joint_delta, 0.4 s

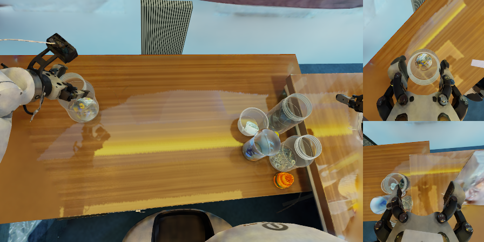R joints -64 8 57 -112 6 19 28, 467 -447 260, 71 0 -70, 0 -100 0, 111. L joints 55 -34 -69 -80 28 -39 -54, 516 382 200, 48 -42 -77, -65 -76 0, 77. Camera 153 186 873, 35 -15 -93, -5 -99 14

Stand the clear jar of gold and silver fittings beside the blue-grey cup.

R500500500500500500500501 L600539485256469628482476
